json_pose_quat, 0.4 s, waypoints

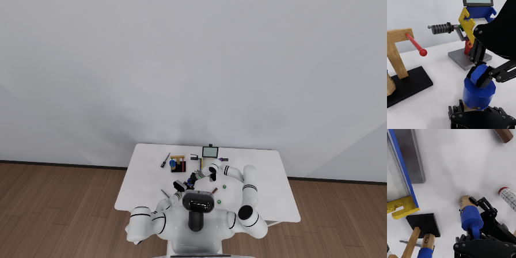R 330 35 112, 6 50 -87, -99 11 0, 12. L 326 33 26, 64 -46 -61, -58 -81 0, 42. Camera -102 11 1281, 63 -1 -78, -1 -100 0
{"right": {"position": [0.330, 0.035, 0.112], "rotation": [0.194, -0.645, 0.719, 0.172], "gripper": 0.012}, "left": {"position": [0.326, 0.033, 0.026], "rotation": [0.137, 0.854, -0.275, 0.420], "gripper": 0.042}}

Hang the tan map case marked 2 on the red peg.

{"right": {"position": [0.331, 0.033, 0.114], "rotation": [0.230, -0.482, 0.836, 0.122], "gripper": 0.000}, "left": {"position": [0.326, 0.032, 0.028], "rotation": [0.138, 0.854, -0.275, 0.420], "gripper": 0.000}}
